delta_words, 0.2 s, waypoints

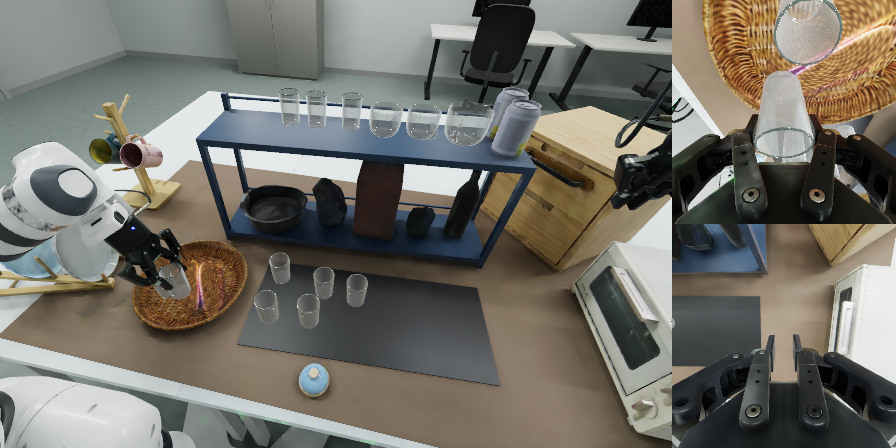R 483 296 387, 3 97 26, 99 0 -15, 22. L -365 577 433, 47 87 -13, 25 1 97, 52. Camera 700, 1 68 73, 100 -2 0

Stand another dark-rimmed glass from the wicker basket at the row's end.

R right 0 tipaway 0 open 1 L right 19 up 41 away 32 tipaway 1 ccw 6 close 40
